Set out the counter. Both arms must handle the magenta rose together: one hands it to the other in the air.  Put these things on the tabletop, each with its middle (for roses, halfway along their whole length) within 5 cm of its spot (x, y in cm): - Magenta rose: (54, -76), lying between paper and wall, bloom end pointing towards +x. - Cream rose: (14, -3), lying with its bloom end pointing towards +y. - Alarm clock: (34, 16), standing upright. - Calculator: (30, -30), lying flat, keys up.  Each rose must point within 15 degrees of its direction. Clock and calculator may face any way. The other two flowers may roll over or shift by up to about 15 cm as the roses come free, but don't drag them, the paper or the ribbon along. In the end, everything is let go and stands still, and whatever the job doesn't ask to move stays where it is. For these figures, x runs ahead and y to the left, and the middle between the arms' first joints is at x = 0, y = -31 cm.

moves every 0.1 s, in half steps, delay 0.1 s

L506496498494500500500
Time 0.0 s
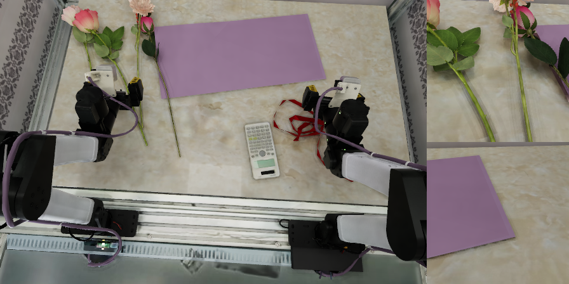C573 R587672341515537592599498484093 L436676352505537593600497496093

L512492495490498499500
L528478492476496498500
L540456493470492496500
L553448490452486495495
L554466476434480497495
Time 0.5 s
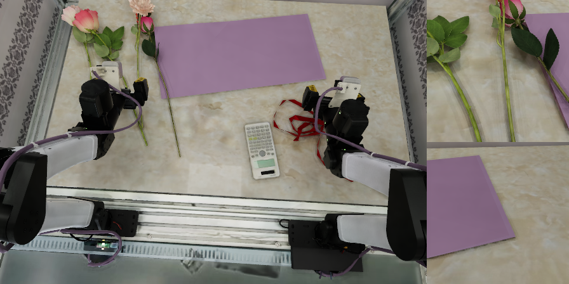C573 R587672341515537592599498484093 L442672351507546588600495495092

L553502458414476498486
L546528439402474501489
L541558429396472503477
L536576421392472506482
L536576419394474506474
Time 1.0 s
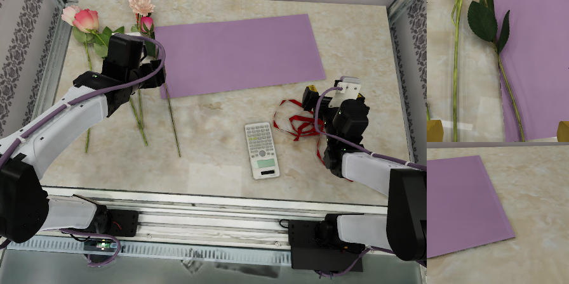C573 R587672341515537592599498484093 L460667351504582556599491507060

L538566419398476503483
L537560423412480500481
L533558423422482502489
L521554430438486502491
L514546441452488501500
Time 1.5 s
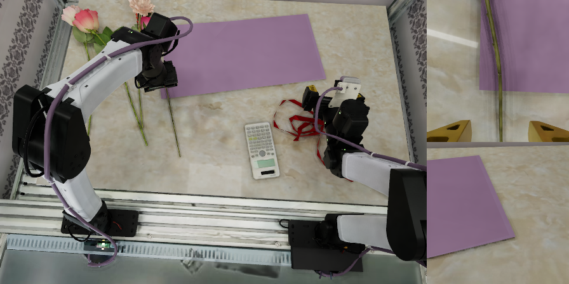C573 R587672341515537592599498484093 L469680345501599513598497520032

L505532454468492502500
L500522468478494502500
L500510476486496501500
L498506478488498503500
L497506480488498503500
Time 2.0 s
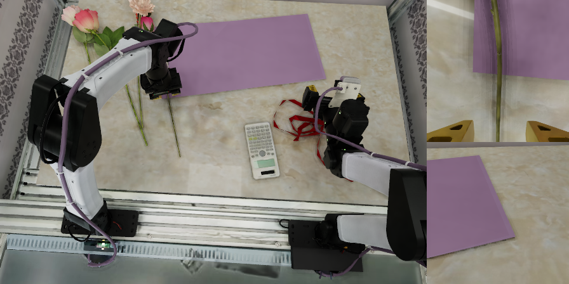C573 R587672341515537592599498484093 L470684342501600504597498522030

L497506480488498503500
L497506480488498503500
L497506480488498503500
L497504480488498505500
L495506480488498505500
L495504482490498503500
L497500486492498503500
L497500486492498503500
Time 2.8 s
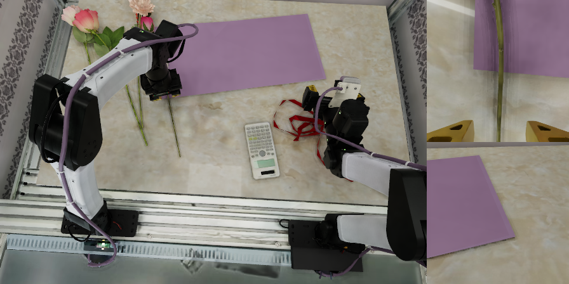C573 R587672341515537592599498484093 L470685341501600502597498523030

L497500486492498503500
L497500486492498503500
L497500486492498503500
L497500486492498503500
L497500486492498503500
L497500488494500502500
L499500492
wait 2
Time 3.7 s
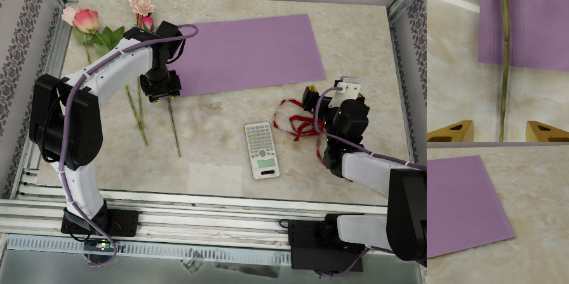C573 R587672341515537592599498484093 L470685340500600500597500524030

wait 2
L500504502
L502510506500502500500
L503514508500504500500
L503518508
L503516510502506500500
L503516512504506498500
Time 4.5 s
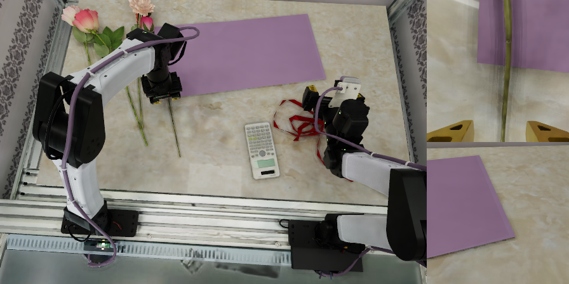C573 R587672341515537592599498484093 L470687339499600497597502524030

L503518514504506498500
L505518514506508498500
L505522514506508498500
L503524514506506498500
L503524512506506498500
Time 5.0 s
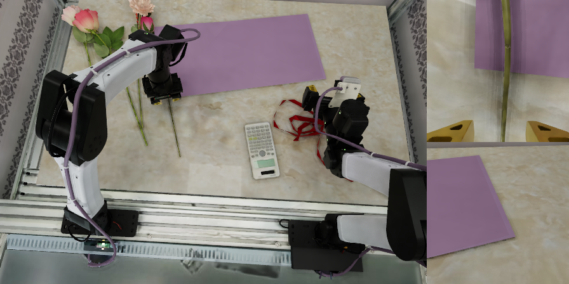C573 R587672341515537592599498484093 L470689340499600497597502523030

L501528508504506498500
L500530506504506498500
L498532502504506500500
L498534502502506500500
L498534502502506500500
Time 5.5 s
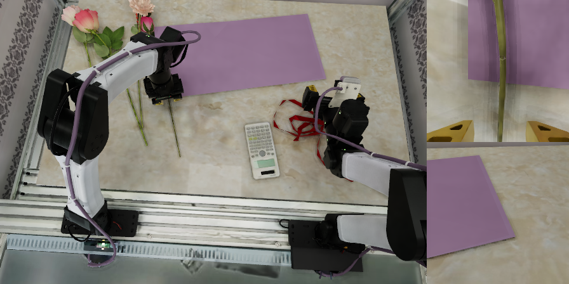C573 R587672341515537592599498484093 L470691340499600498597501523030

L500532504504506498500
L500532504504506498500
L498532504504506498500
L500532504504506500500
L498532502502506500500
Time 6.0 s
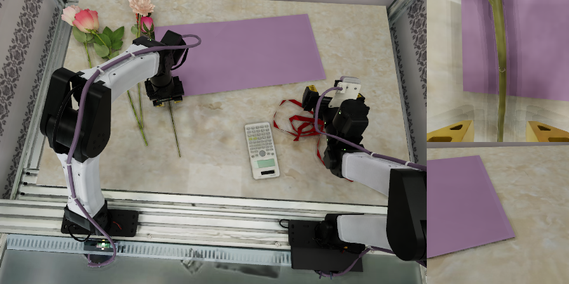C573 R587672341515537592599498484093 L470695340499600498597501523030

L498534502502506500500
L498532502504506498500
L498532500504506498500
L500500500500500500500
L500500500
L500498502
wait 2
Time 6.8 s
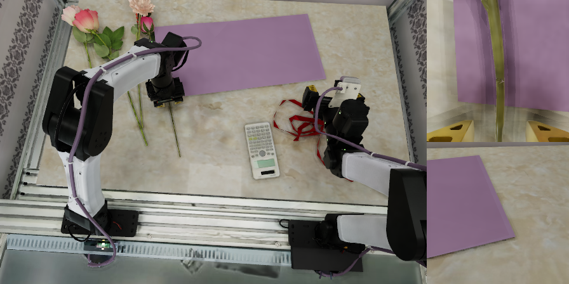C573 R587672341515537592599498484093 L471696341499600498597501523030

hold
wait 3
L500498500500500500469
L500498500500500500469
L500500500500500500489
hold
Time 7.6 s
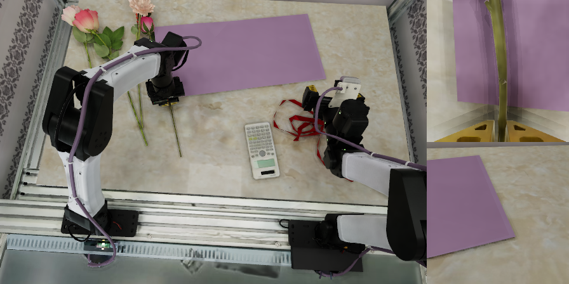C573 R587672341515537592599498484093 L471696341499600498597501523005

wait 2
L500496500
L500492500
L506482496
L510474493
L517456489
L521440484
